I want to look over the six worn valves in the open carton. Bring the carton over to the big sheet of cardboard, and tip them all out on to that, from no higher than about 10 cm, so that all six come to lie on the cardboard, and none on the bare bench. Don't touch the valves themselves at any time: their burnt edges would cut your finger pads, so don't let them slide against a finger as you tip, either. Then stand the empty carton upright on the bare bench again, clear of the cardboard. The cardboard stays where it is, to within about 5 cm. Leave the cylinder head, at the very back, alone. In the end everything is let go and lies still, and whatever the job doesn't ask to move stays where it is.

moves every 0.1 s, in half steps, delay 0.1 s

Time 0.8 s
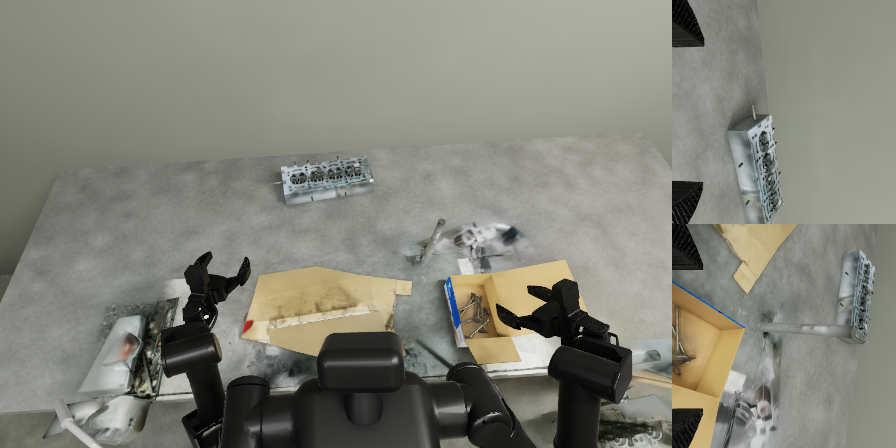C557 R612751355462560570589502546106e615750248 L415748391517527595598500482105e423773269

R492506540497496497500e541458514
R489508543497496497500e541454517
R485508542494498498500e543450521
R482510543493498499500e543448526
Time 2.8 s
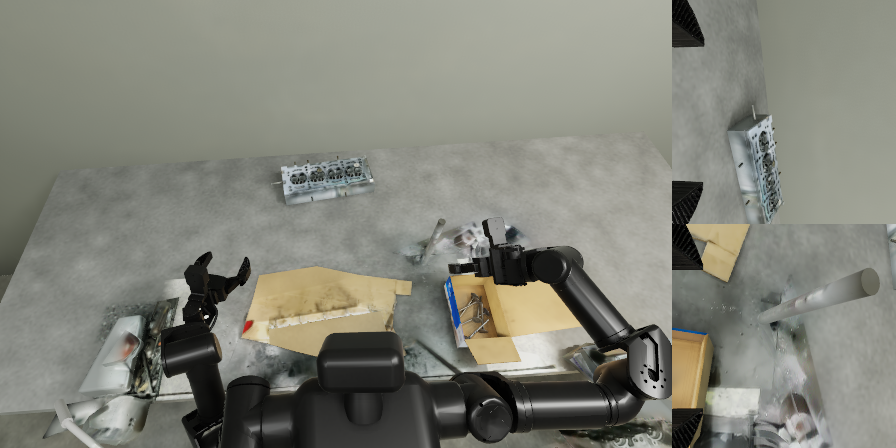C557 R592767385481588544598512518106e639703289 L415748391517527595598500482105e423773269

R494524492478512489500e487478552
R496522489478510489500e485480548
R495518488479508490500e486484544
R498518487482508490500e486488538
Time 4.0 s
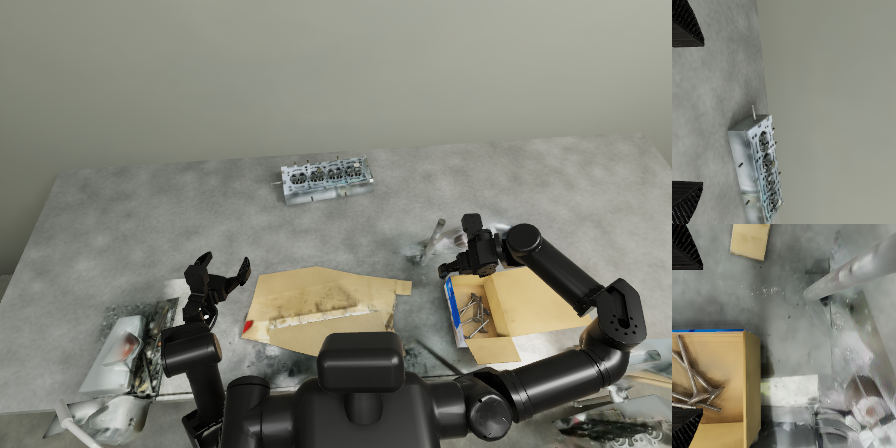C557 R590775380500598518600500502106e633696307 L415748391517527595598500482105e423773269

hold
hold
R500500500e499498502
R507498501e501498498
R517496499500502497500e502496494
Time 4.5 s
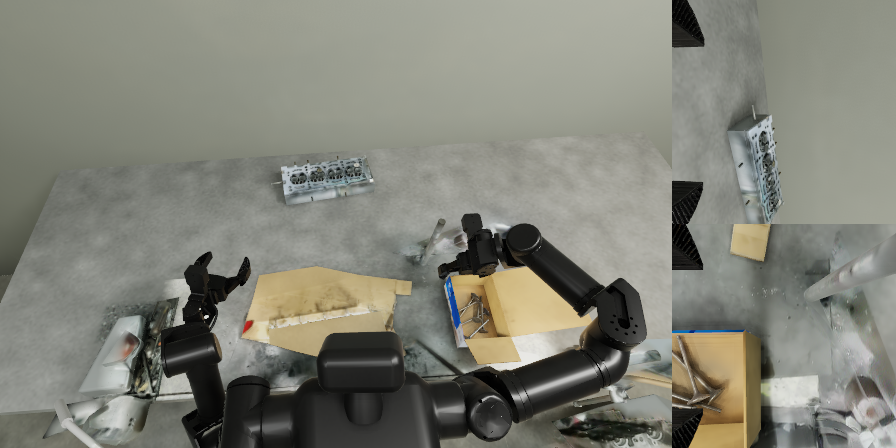C557 R590774380500598517600500503106e633695307 L415748391517527595598500482105e423773269

R528494498501506496500e505494488
R535494496501508496500e507494482
R541492492501508496500e508496478
R545492491501510496500e509496474
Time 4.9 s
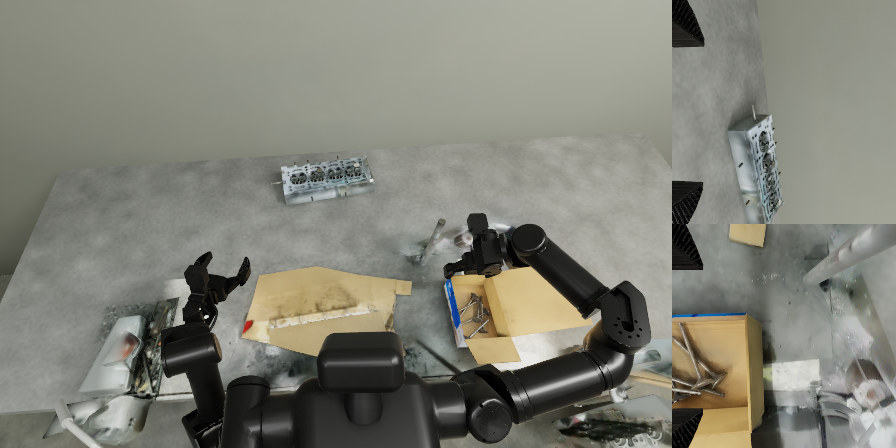C557 R595773379503598518600497499106e634694304 L415748391517527595598500482105e423773269

R546492489503510497500e511498472
R544494488503510497500e510502469
R543496487501510498500e510506469
R538498483500510500500e509508471
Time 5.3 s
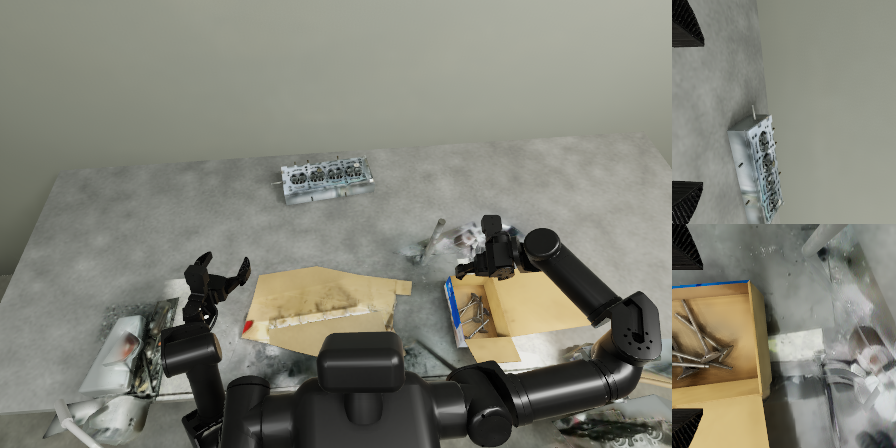C557 R604772377507598518600495492106e636694299 L415748391517527595598500482105e423773269

R536502483500512500500e509512471
R527504484502510501500e508518472
R517508486502508504500e508524475
R508510488500506506500e506526481
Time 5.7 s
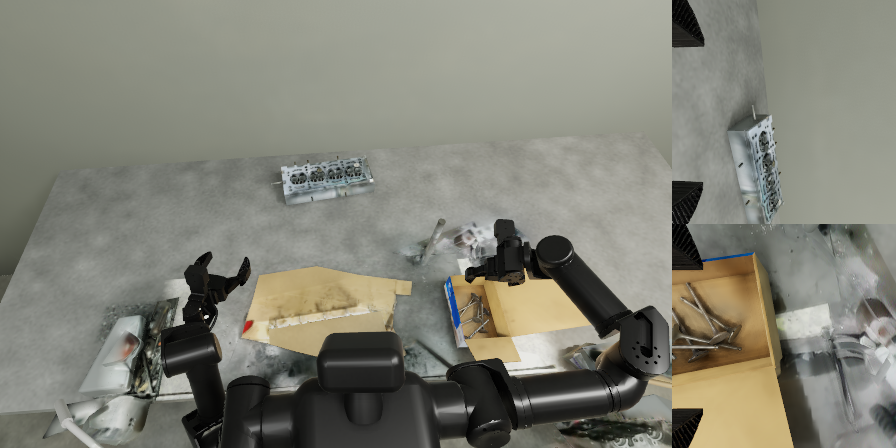C557 R611773373508598518599495485106e638697294 L415748391517527595598500482105e423773269

R498514490500504506500e503528487
R490516494500502506500e502530491
R478518495499500507500e500524497
R474516499499496507500e499524504
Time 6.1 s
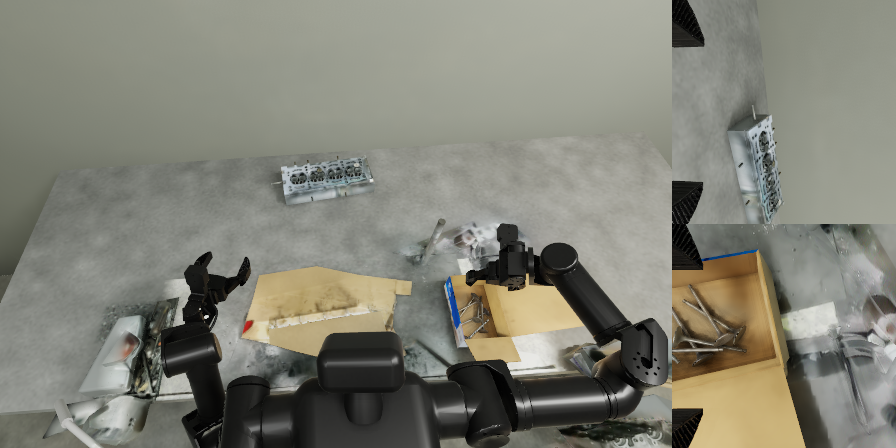C557 R610776371504598518599499483106e638703291 L415748391517527595598500482105e423773269

R470516501499494504500e497536510
R463516503499492504500e494548516
R454518505499490504500e492558522
R447518507499488504500e489566528
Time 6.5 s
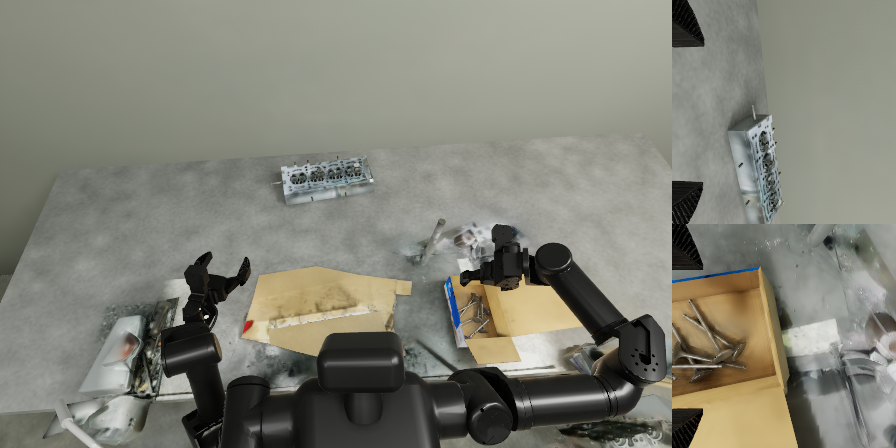C557 R605777372501598519599502486106e638702293 L415748391517527595598500482105e423773269

R441516510497486503500e488570532
R438514511497484503500e487572536
R438512511499484502500e485570537
R444510510499486502500e484562534
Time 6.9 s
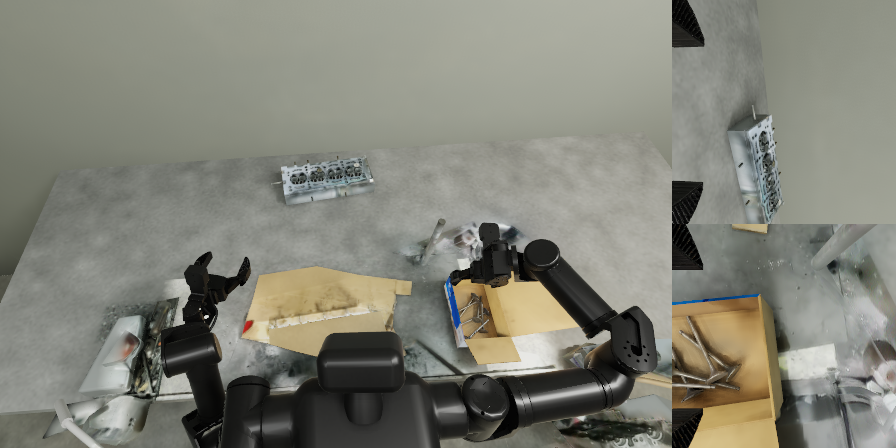C557 R598778374500598519600501493106e637705297 L415748391517527595598500482105e423773269

R451506511500488503500e485546530
R464504509500490503500e490520521
R482496509500492497500e493500518
R488496508501494496500e494498516
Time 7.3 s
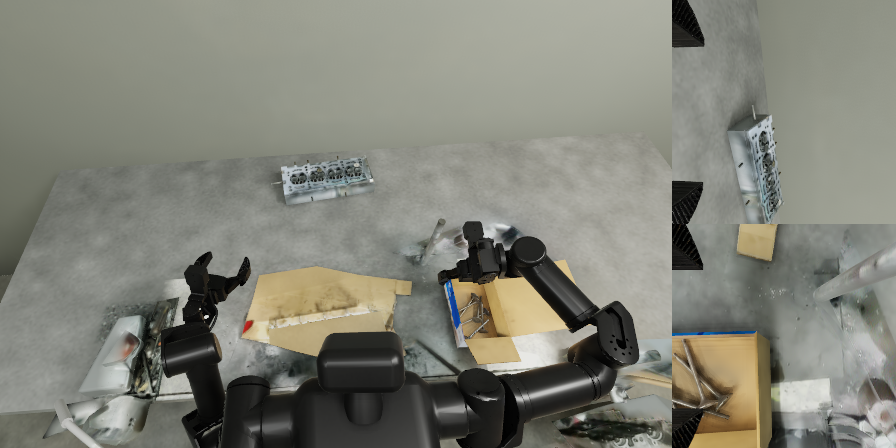C557 R589778376498598518600502502106e635712303 L415748391517527595598500482105e423773269

R492496506e497498510
R496498505e499498504
Re500498503
hold
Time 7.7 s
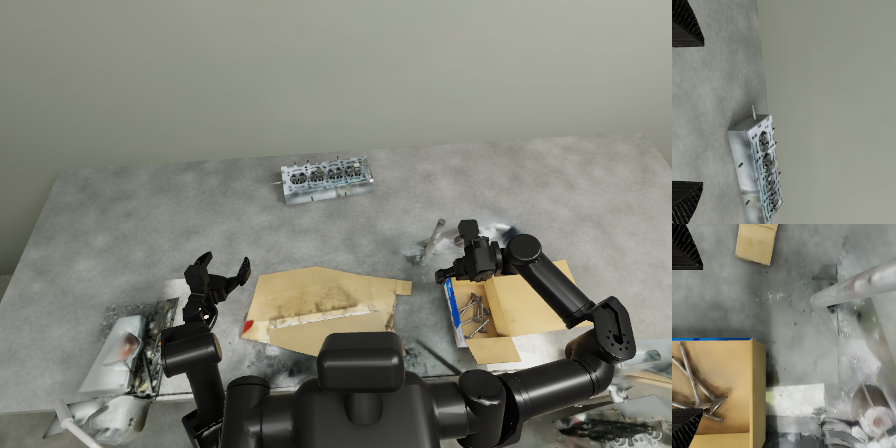C557 R588778377499598519600500504106e634711305 L415748391517527595598500482105e423773269

hold
hold
hold
R501522511493498499467
R500544521486498498467
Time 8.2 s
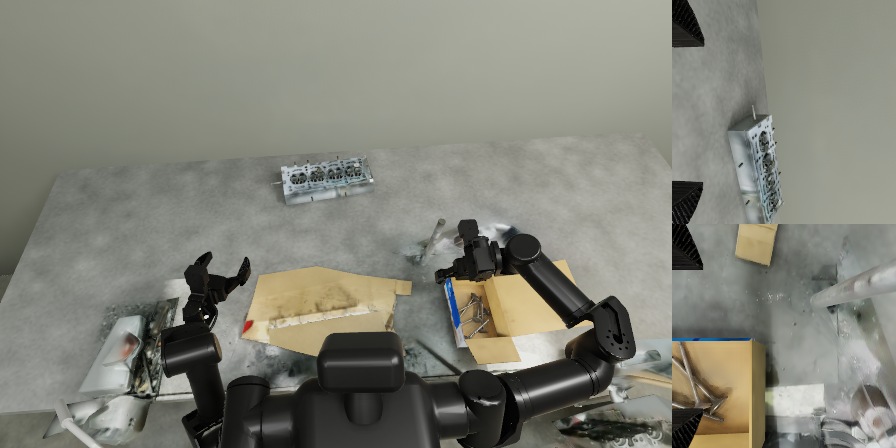C557 R588778378499598518600500504104e633712306 L415748391517527595598500482105e423773269

R499568517484500500460
R499580510487502500460
R503570500493502499460e489506517
R501552496497500500460e498496506
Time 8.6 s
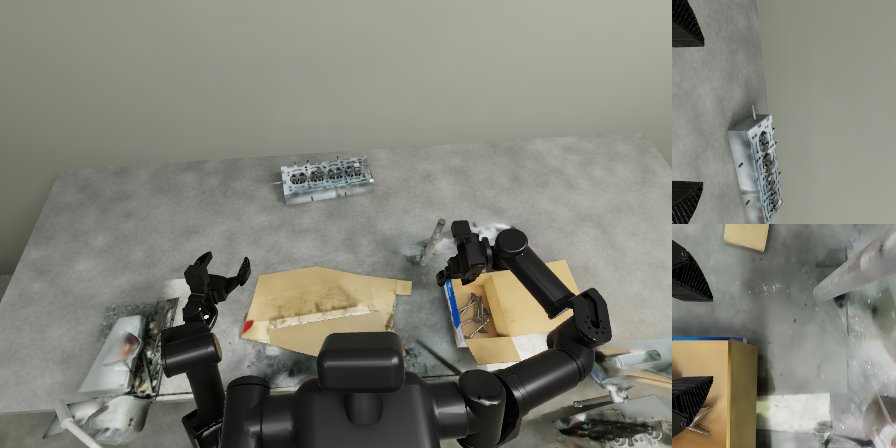C557 R587791381499600510600500504057e629717313 L415748391517527595598500482105e423773269

R508522499500500497460
R504508498498500499462
R503500500500500500475
R503500500500500500489
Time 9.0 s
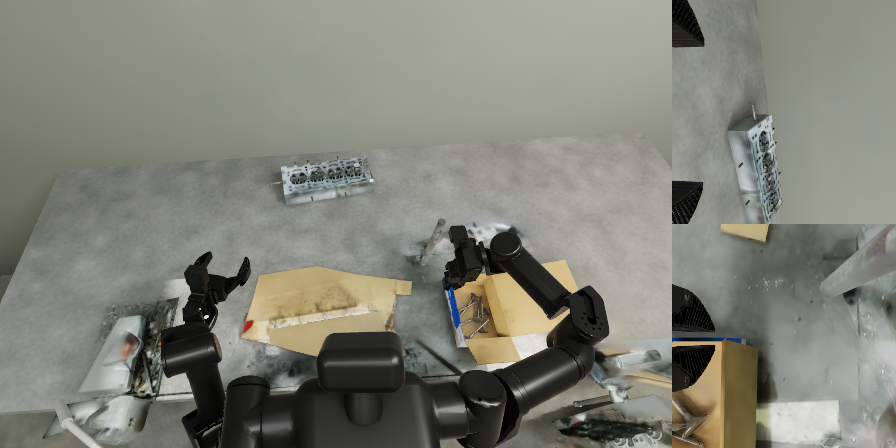C557 R587796381499600509600500504007e628717314 L415748391517527595598500482105e423773269

hold
hold
R500486494
R498472490503500500497
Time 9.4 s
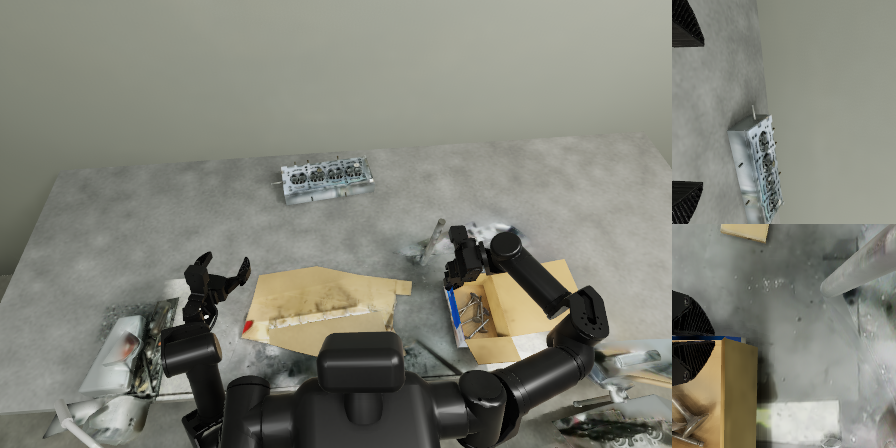C557 R587796380499600508600500504003e629717313 L415748391517527595598500482105e423773269

R491456477508498499497
R483444464511498499497
R455432454517494501497
R432426450521490503497
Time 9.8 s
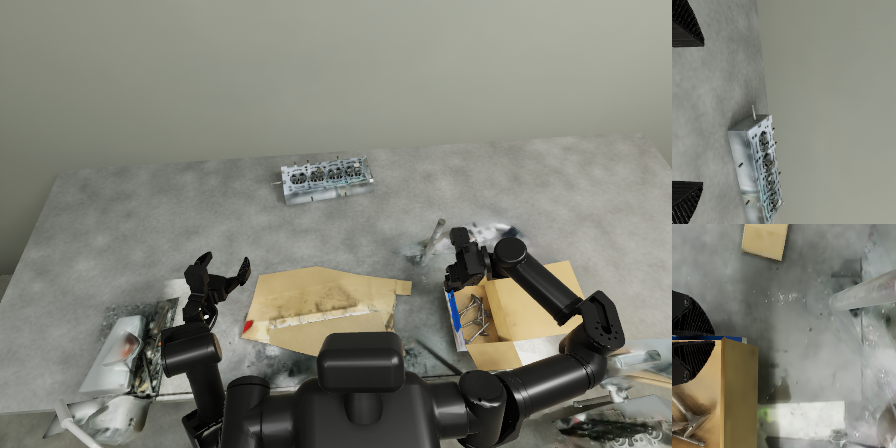C557 R584787374499599514600500505003e632713308 L415748391517527595598500482105e423773269

R408430463521486503497
R396436480521486500497
R382442500521484503497e483490541
R377448508522484505497e475488557
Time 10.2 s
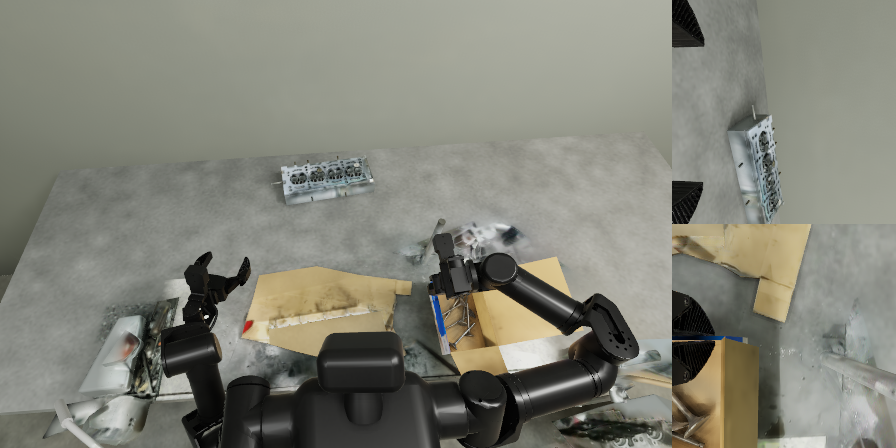C557 R565774368496596528599500513003e634710305 L415748391517527595598500482105e423773269

R381456514523484504497
R376464513523484504497
R373470507523484504497
R373472505523484507497e442488577
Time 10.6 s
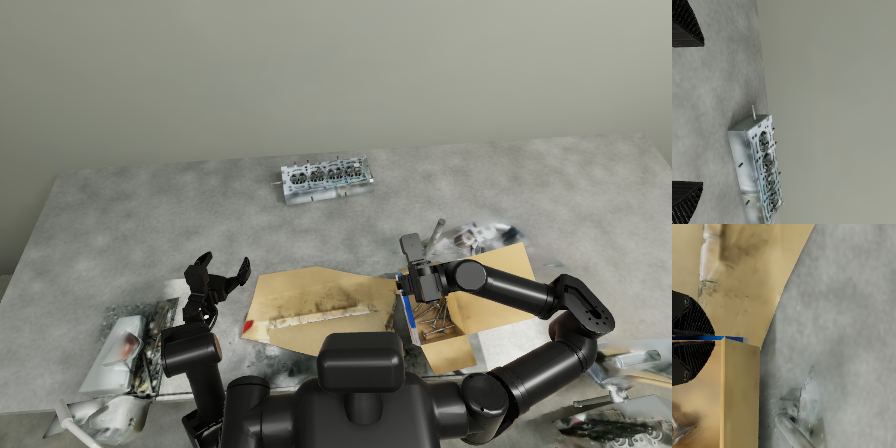C557 R540766372490590543597500523003e626710319 L415748391517527595598500482105e423773269

R372474499525484508497e439476574
R378474498529484506497
R373478489529484509497
R372478483529484512497e416492565
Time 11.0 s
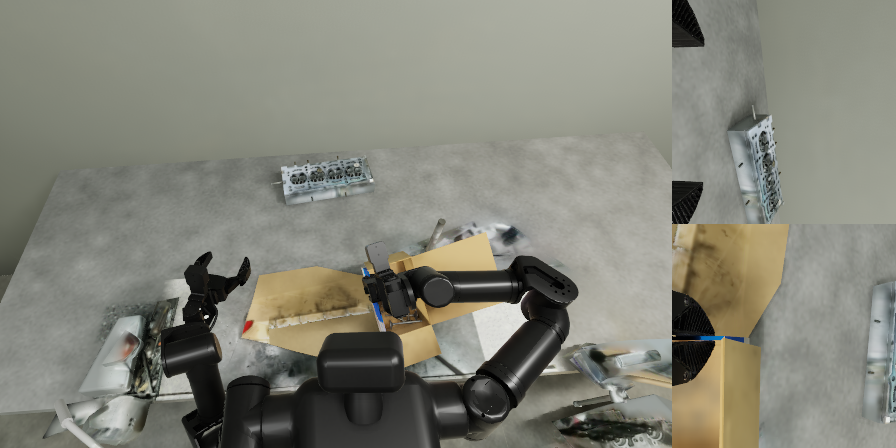C557 R515761373480579559594500533003e613709334 L415748391517527595598500482105e423773269

R376480479529482512497e415482556
R384474485534480513497
R393474490532480514497
R402478495530482515497e434500528
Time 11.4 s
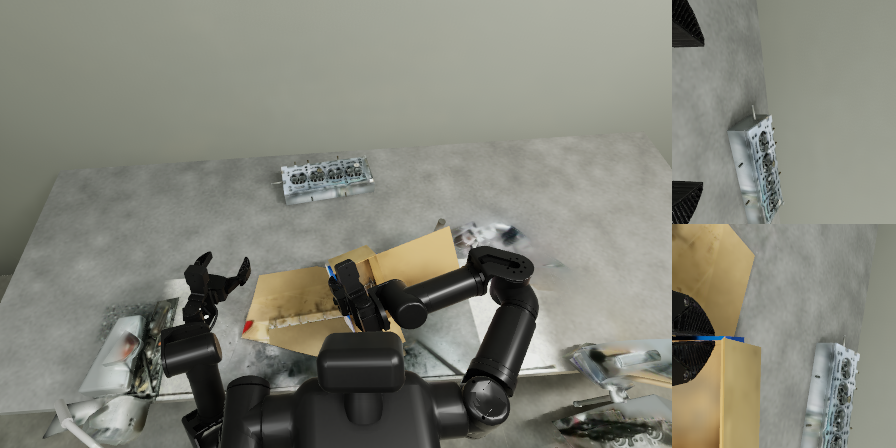C557 R489755371464560572589500545003e596710344 L415748391517527595598500482105e423773269

R414476503530482517497e449494520
R423472510530480517497
R436478517527480518497
R442478519527480521497
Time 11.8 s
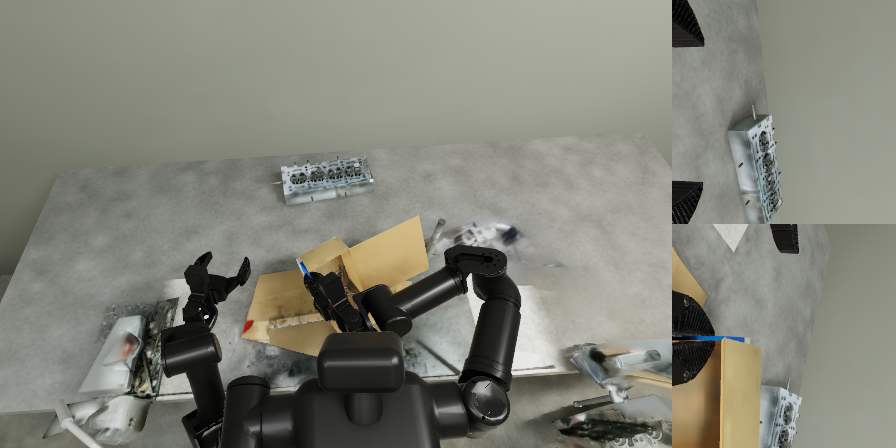C557 R471749371446537576582500558003e587711348 L415748391517527595598500482105e423773269

R453484521524482518497
R459488520521482518497
R468490520519482518497
R475492520517484517497
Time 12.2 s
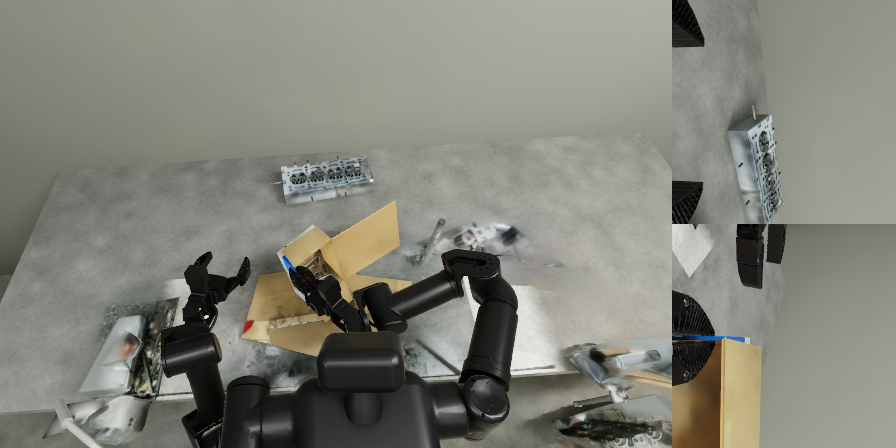C557 R460745374431516570571500570003e587716347 L415748391517527595598500482105e423773269

R479494524515488516497
R478494523513488516497e491518498
R486496514506494508497e492506501
R496498505
